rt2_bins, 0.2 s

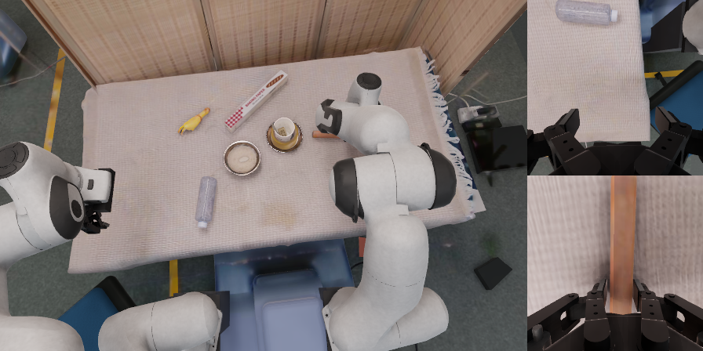R 610 -301 21, -1 -3 -100, -100 5 1, 30. L 280 409 332, 0 -1 -100, -100 -1 0, 85. Camera 75 6 1138, 32 1 -95, -3 -100 -2

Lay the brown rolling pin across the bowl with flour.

0 128 128 128 129 128 128 255 128 128 128 128 128 128 0
